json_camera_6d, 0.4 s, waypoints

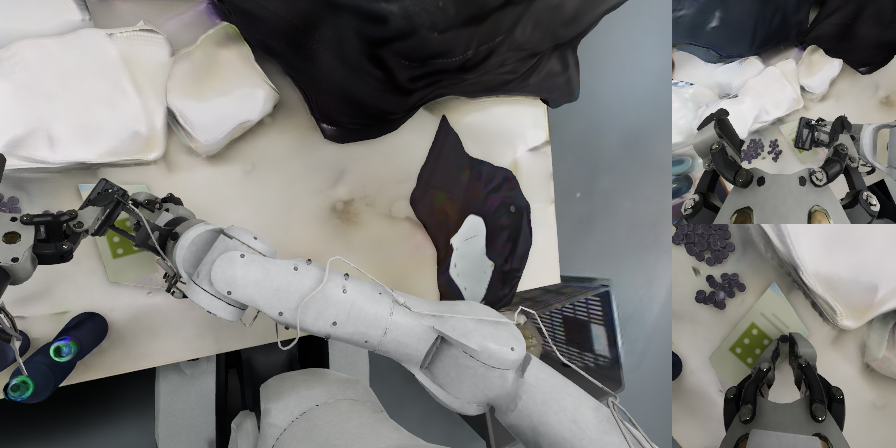R -313 -23 615, -77 -34 54, 50 -85 16, 12. L -291 -53 380, 1 -79 62, 89 29 34, 120. Camera 717, 33 1 -94
{"right": {"position": [-0.313, -0.023, 0.615], "rotation": [-0.405, -0.390, -0.827, 0.495, -0.854, 0.161], "gripper": 0.012}, "left": {"position": [-0.291, -0.053, 0.380], "rotation": [0.448, -0.547, -0.708, 0.894, 0.286, 0.344], "gripper": 0.120}}

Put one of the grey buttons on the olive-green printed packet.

{"right": {"position": [-0.322, -0.020, 0.618], "rotation": [-0.408, -0.385, -0.828, 0.488, -0.858, 0.158], "gripper": 0.024}, "left": {"position": [-0.291, -0.053, 0.380], "rotation": [0.448, -0.547, -0.708, 0.894, 0.286, 0.344], "gripper": 0.120}}
